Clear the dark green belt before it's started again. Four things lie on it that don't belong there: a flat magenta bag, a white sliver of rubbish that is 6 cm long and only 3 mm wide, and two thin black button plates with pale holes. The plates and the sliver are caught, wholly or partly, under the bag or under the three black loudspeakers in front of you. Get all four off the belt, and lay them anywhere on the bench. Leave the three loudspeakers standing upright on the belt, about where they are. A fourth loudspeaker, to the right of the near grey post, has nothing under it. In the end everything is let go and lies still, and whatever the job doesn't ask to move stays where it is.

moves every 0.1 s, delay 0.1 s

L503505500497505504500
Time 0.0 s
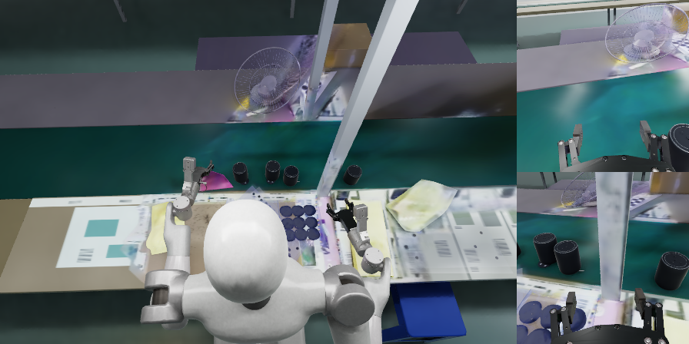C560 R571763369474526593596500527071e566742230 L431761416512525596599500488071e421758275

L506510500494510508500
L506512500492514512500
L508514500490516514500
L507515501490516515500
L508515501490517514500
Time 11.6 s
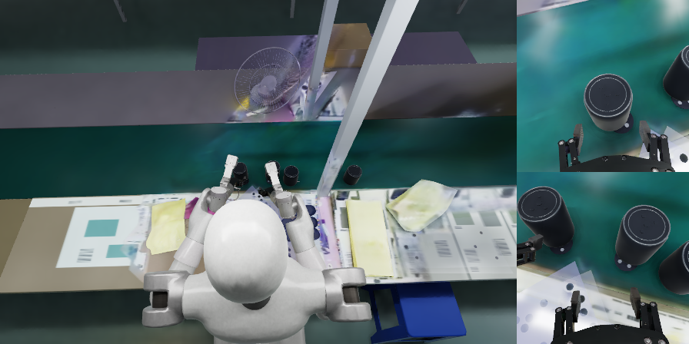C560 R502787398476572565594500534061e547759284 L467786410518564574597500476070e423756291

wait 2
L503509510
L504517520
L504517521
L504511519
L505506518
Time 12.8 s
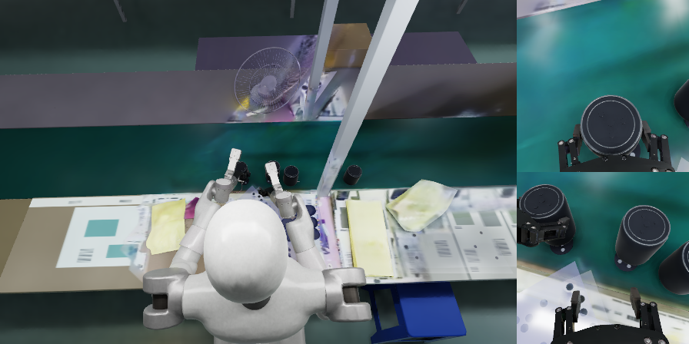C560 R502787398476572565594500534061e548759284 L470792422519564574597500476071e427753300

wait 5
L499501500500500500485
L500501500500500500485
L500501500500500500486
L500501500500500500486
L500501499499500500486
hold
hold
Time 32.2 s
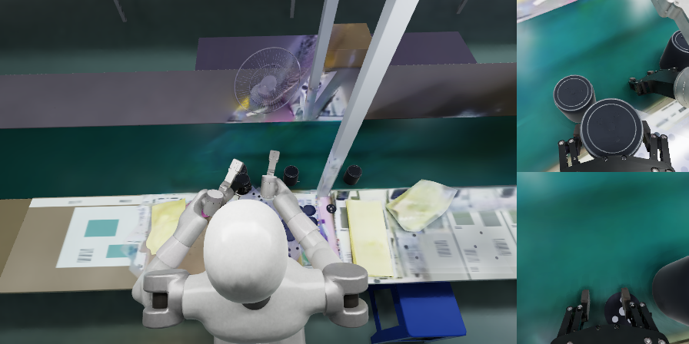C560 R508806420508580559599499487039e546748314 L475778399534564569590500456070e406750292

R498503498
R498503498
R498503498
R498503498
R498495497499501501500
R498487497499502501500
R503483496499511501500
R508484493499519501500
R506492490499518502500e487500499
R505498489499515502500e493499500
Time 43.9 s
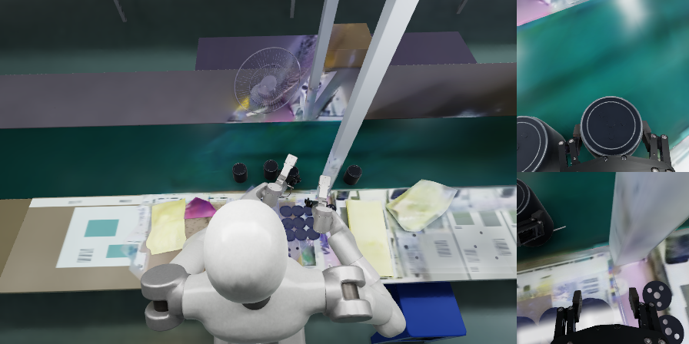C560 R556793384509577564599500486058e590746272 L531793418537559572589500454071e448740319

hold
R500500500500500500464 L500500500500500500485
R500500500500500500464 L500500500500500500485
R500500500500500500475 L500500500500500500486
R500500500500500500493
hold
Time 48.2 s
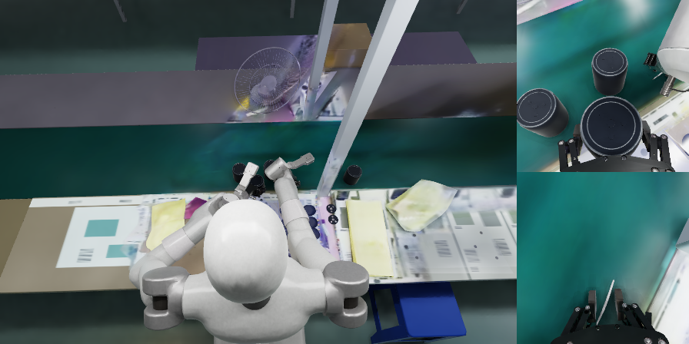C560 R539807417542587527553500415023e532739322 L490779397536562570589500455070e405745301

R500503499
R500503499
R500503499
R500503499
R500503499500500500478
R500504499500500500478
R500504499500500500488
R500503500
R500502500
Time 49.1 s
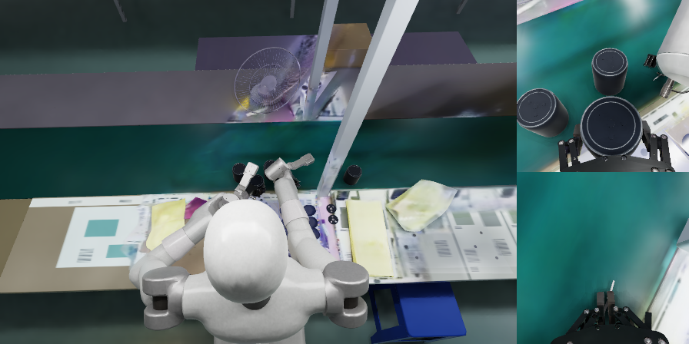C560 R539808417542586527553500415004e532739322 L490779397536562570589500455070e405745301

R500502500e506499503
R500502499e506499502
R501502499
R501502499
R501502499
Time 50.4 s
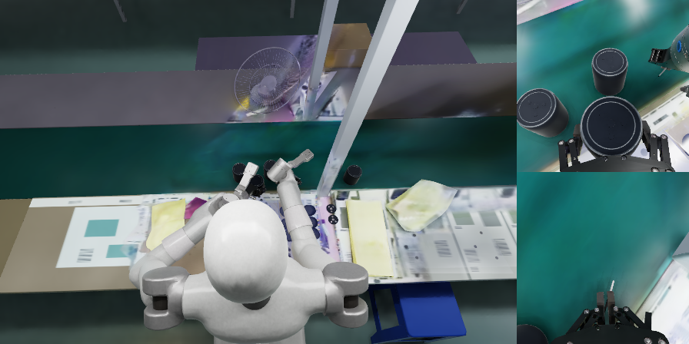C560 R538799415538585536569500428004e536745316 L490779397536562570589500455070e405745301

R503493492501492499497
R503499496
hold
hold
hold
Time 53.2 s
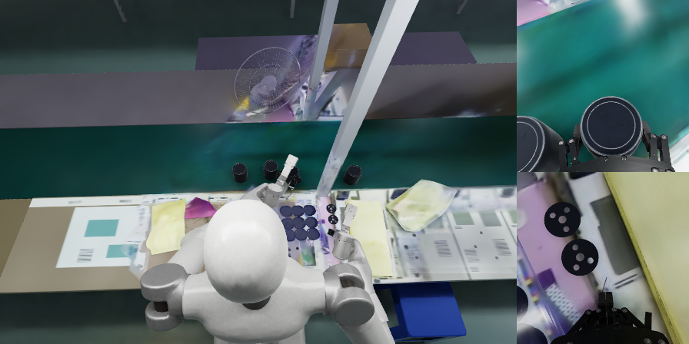C560 R579806352518586549594500466000e582742242 L532793417537559572589500454070e446739321

hold
R500502500
R500501500
hold
hold
R500492500500503500522 L500500500500500499514
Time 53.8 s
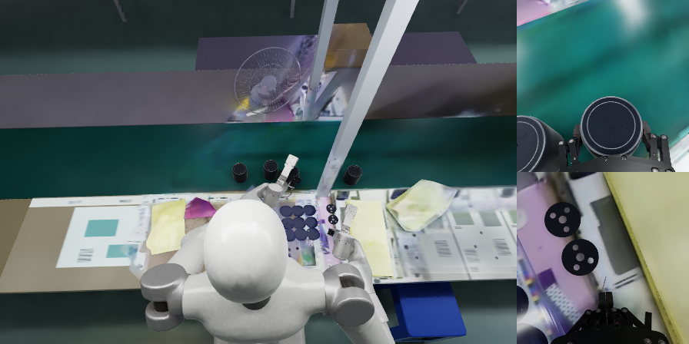C560 R579806352518585549594500466000e582743242 L531793417537559572589500454070e446739321

R500483500500506500522
R499481503501511501518
R498485504501515501500
R496491506501514501500 L500487500
R494495506501511502500 L500472500e489493508
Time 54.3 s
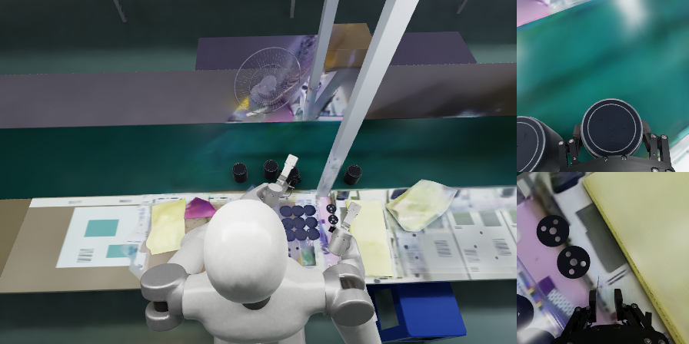C560 R580800352527586544587498450022e574748243 L532792417537559572589500454070e445739321

R496498504501506502500 L495462495e480495508
R497499502 L490460490
L484469480
Re490503500 L481477473
Re489504500 L483487475
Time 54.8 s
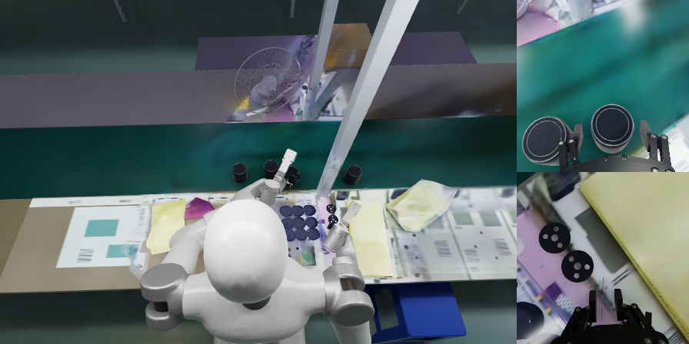C560 R579799353529586543583500444022e568751246 L527775411537559572589500454070e436738322

L487490481
L493496490
L497500497
hold
hold
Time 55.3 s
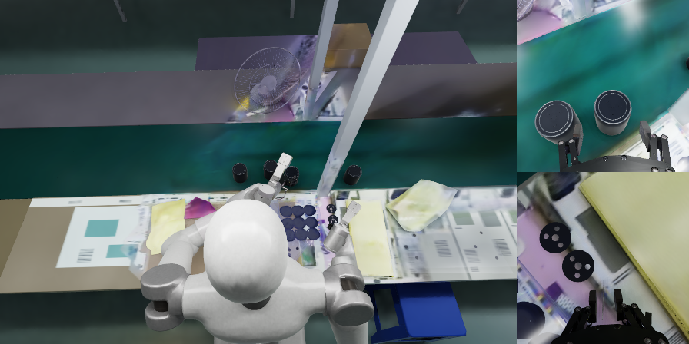C560 R579799353529586543583500444022e566752246 L523772405537559572589500454070e430741319

hold
hold
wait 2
R499508500500505500500
R499516501500510500500
R496517500499507500500
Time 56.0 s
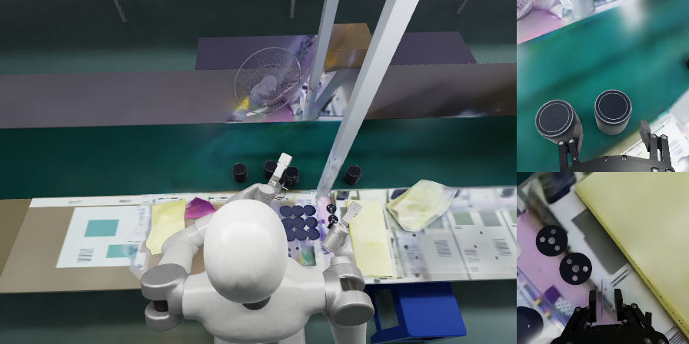C560 R579801353531585542580500440022e564752246 L523772405537559572589499454070e430741319

R497513500e489503501
R499512499e492501499
R498513499
R500508499
R499505498
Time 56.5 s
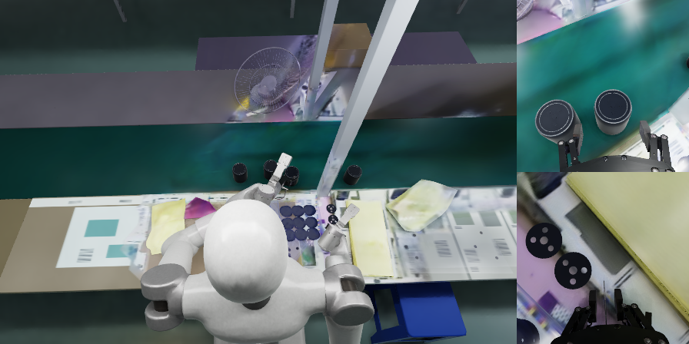C560 R579806354534585540577500436022e560754247 L523772405537559572589499454070e430741319

R498505497
R498505497
R498505497
R498505497
R498505497
R498505497
R498505497499499501479
R498504497499499501479
R499504497499500500488
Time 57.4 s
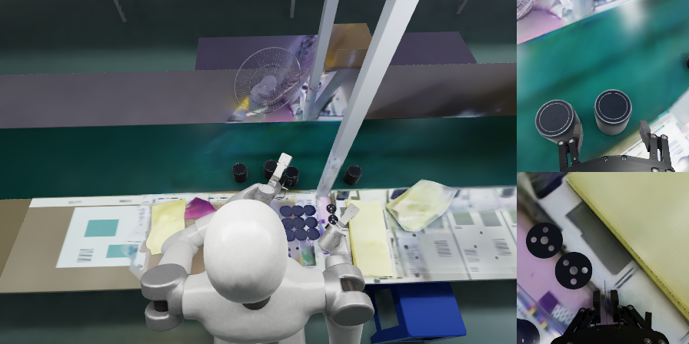C560 R578806354533585541577500437007e560754247 L523772405537559572589499454070e430741319

R501503499
R500499499
R500495499
R500488497
R500483496
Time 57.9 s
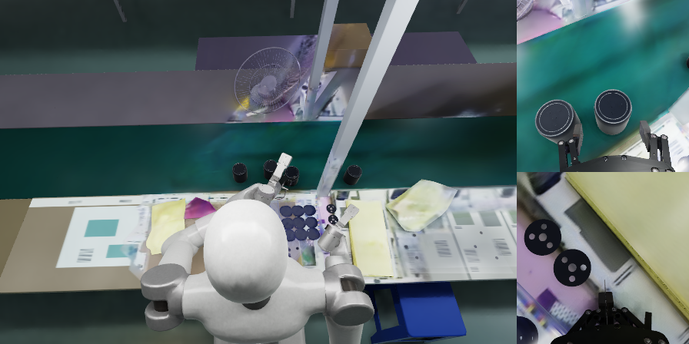C560 R579805353533586540578499437000e560753246 L523772405537559572589499454070e430741319

R501488490
R502495486
R502506486
R502512489
R502514493
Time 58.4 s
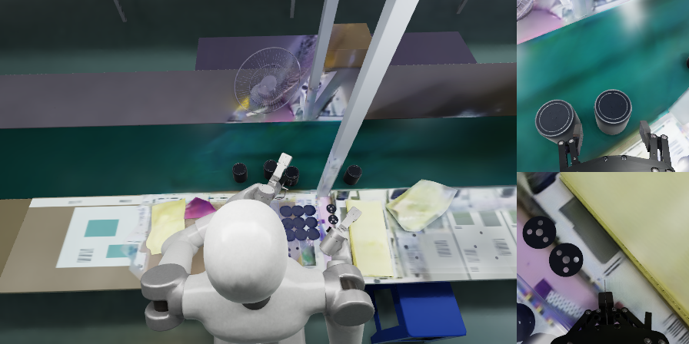C560 R579803349533585540577500436000e560752243 L523772405537559572589499454070e430741319

R500513496
R500507499
R500502499
R500500500
hold
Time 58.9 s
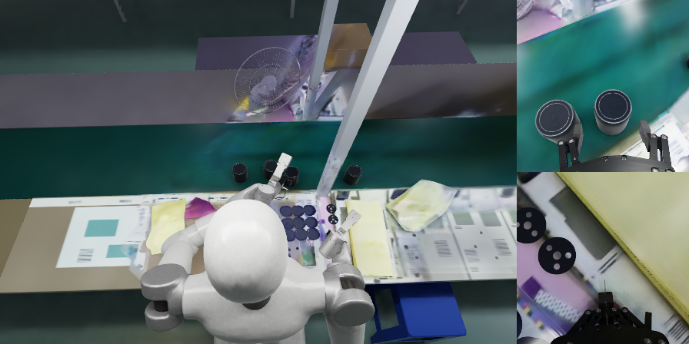C560 R579807347533586540577500436000e561751241 L523772405537559572589499454070e430741319

R500498500500500500540
R500497500500500500540
R500486500500500500540
R500500500500500500540
R500500500500500500530
R499501497498499500517
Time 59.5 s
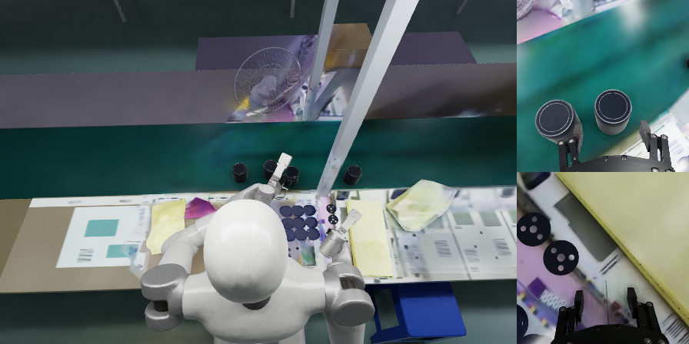C560 R579805348533585540577500437060e561751241 L523772405537559572589499454070e430741319

R500497499500500500505
hold
hold
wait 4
R500488502
R500476503
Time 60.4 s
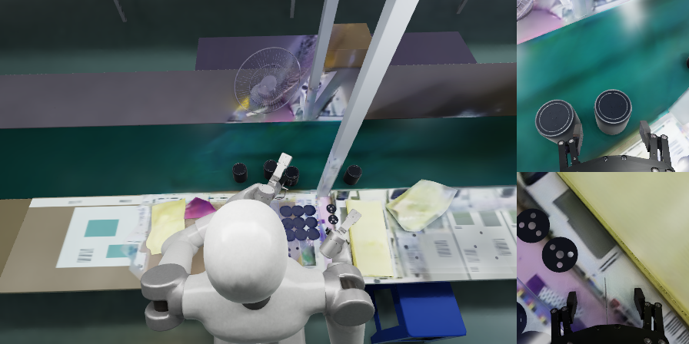C560 R579804347533586539578499437070e560751241 L523772405537559572589499454070e430741319

R500468506
R500467507
R499472507
R499478506
R500489503e495503506
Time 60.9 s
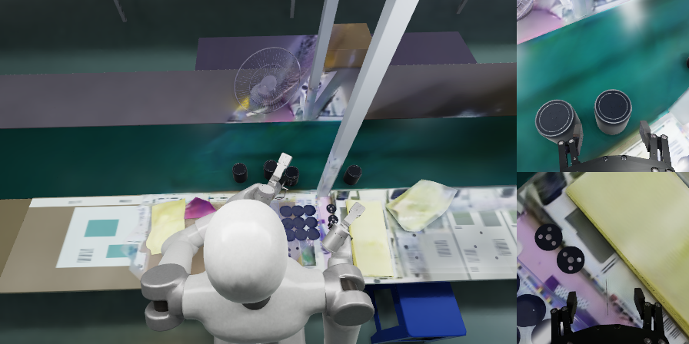C560 R579789348533586539578499437070e556753245 L523772405537559572589499454070e430741319

R500496502
hold
hold
hold
hold
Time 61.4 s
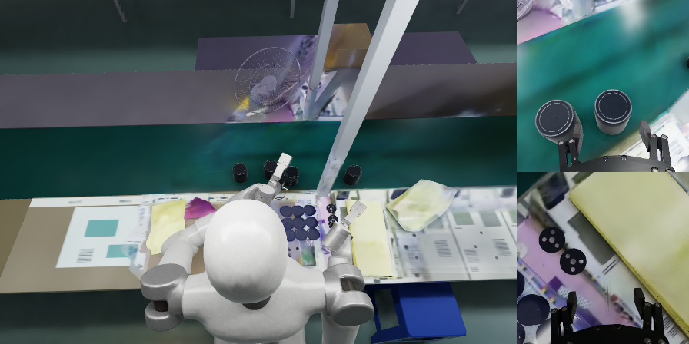C560 R579788349533586540577499437070e555754246 L523772405537559572589499454070e430741319

hold
hold
hold
hold
hold
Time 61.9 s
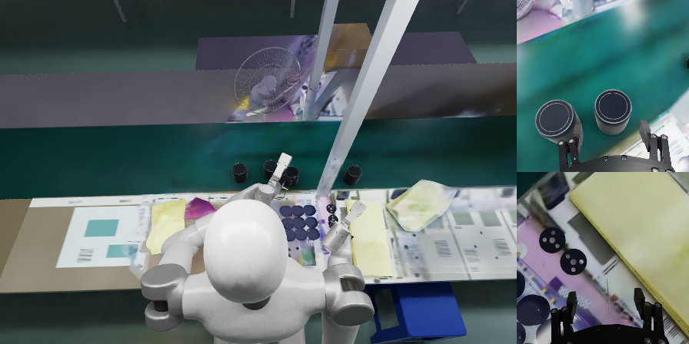C560 R579788349533586540577499437070e555754246 L523772405537559572589499454070e430741319

hold
hold
hold
hold
hold
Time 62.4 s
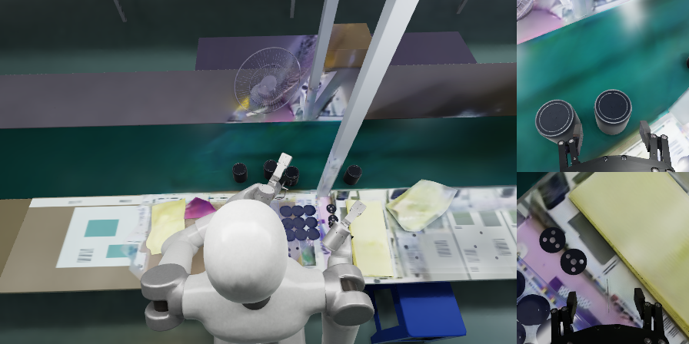C560 R579788349533586540577499437070e555754246 L523772405537559572589499454070e430741319

done
